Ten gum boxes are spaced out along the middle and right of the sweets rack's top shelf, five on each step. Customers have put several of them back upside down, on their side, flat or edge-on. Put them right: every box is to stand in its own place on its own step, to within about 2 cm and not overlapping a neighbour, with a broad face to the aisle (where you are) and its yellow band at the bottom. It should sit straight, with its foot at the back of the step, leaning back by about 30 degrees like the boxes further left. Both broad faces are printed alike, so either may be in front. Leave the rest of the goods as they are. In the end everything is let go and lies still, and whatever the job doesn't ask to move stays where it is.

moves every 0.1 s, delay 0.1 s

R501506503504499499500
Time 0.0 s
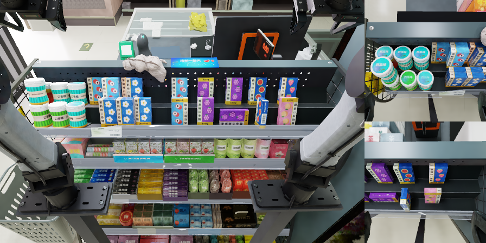C545 R579562390499589546600502500098 L416560389499587550600501500098

R502512506508499499500
R504529504515498498490
R505538504523497497490
R507548501526497497486
R507548504529496496492
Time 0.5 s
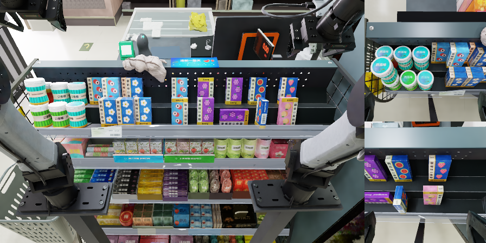C545 R580581385499586552600501499085 L416560389499587550600501500098

R508549506529496496490
R508550506528496496494
R509545507525497496500
R508540508522498496500
R506523514517498496500
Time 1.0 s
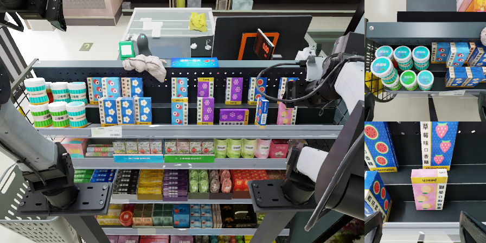C545 R582612379501574567600501498076 L416560389499587550600501500098

R504512518512498497500
R503495520511497497500
R503490516509498498500
R500490511507498498500
R499492507506498499500
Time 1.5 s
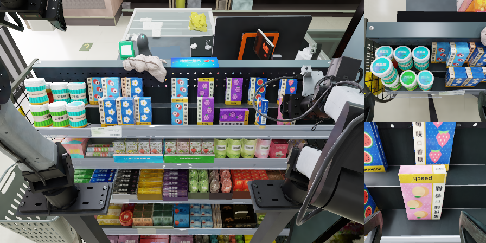C545 R584616382503569572600499497076 L416560389499587550600501500098

R498494506504498499500
R498495505504498500500
R498495504503498500500
R498497502
R499498501
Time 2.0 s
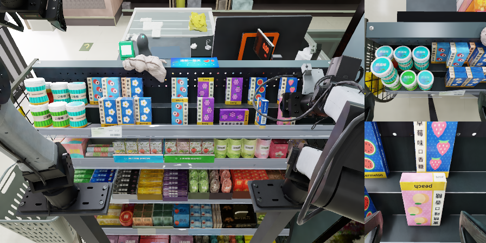C545 R583615383502567574600498499076 L416560389499587550600501500098

hold
hold
hold
R503503501499502499500
R506506503499504497500
R507510512500504497500
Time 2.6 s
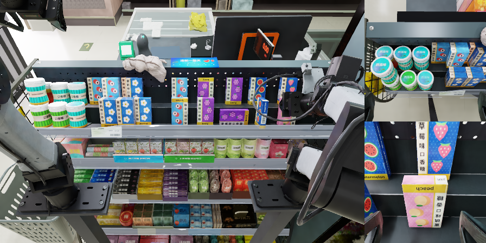C545 R583615384502566575600498500076 L416560389499587550600501500098

R507513519501505497500
R506518523500504498500
R506518523500504499500
R507511519502504498500
R507504516503503498500
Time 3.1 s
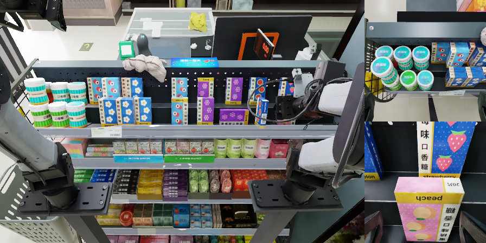C545 R583624389501570572600498500076 L416560389499587550600501500098

R506498511504503498493
R505498507503503499493
R504498504502503499487
R503500502500502499491
R503501500499502499481
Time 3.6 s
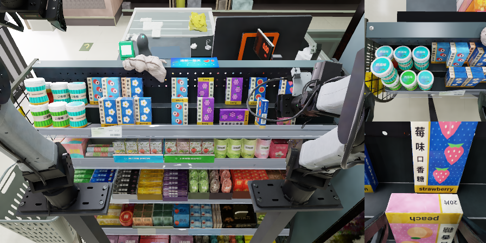C545 R584623392503567575600497499060 L416560389499587550600501500098

R502502500499502500485
R502502500499502500492
R502502500499502500495
R502501500499501500495
hold
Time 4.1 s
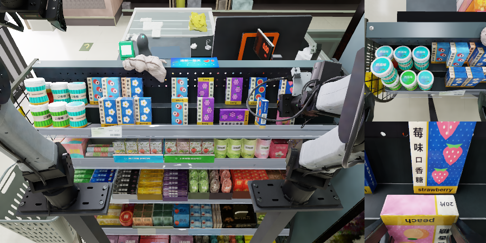C545 R584624392504567574600497498050 L416560389499587550600501500098

R498501492495501502506
R496501484491502505500
R495484483487508512500
R495469483485513519500
R498456496483524529500
R500451508482532536500
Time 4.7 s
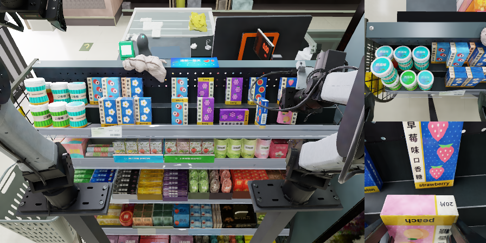C545 R584617391503573568599506490050 L416560389499587550600501500098

R499461515477538540500
R497472517474540542500
R495479514471543541500
R494480512470544539500
R492477512469546536500
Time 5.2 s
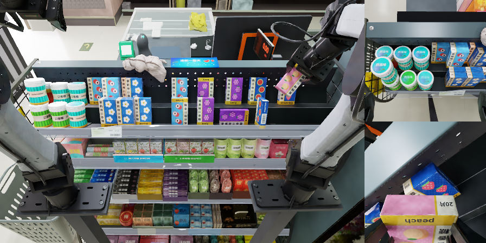C545 R587601403495587549573537443050 L416560389499587550600501500098

R491475511468547534500
R492476513468545530500
R494479514468544527500
R495493512473534521500
R495507508477525516500
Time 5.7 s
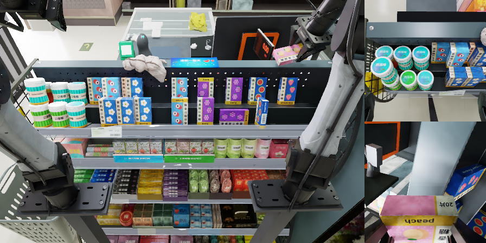C545 R589592419484595528519531407050 L416560389499587550600501500098

R493515496483514511500
R493514493488506507500
R493506491493501504500
R493500491495500503500
R494500491496499503500
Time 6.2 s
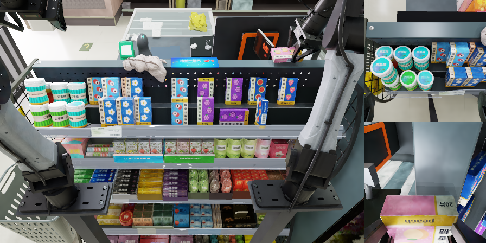C545 R590597423480596518502519402051 L416560389499587550600501500098

R495500491496500503500
R495500491496500503500
R495500491496499503500
R495499492496499503500
R496499494497499502500
R498499497
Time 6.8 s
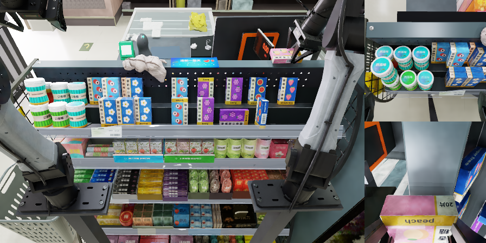C545 R588597421478596515501516401051 L416560389499587550600501500098

hold
R500498502
R501498503
hold
hold
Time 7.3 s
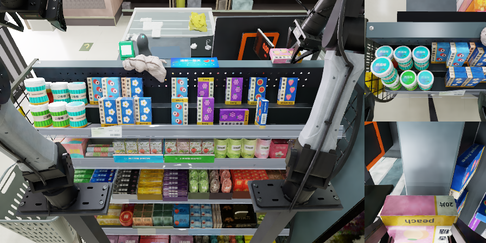C545 R588596421477596514501515401050 L416560389499587550600501500098

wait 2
R500502500
R501504500499500500500
R501509500497500500500
R501514500496500500500
R500513500496500500500
R500510499497500499500
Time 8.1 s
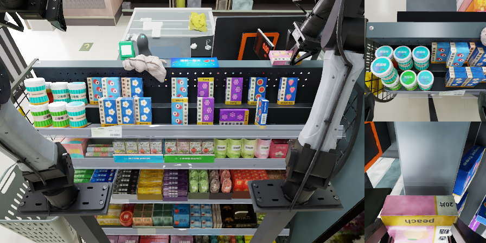C545 R588599421477597512502512401050 L416560389499587550600501500098

R500505499
R501504499
R501504499498501499537
R500504499498501499537
R500504498498501499521
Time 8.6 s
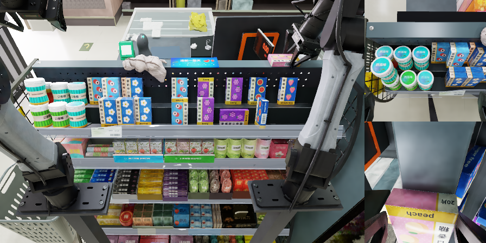C545 R588600421476597511502512401086 L416560389499587550600501500098

R501503498
R501503498
R502503498
R501496497500499500500
R500489497502497500500
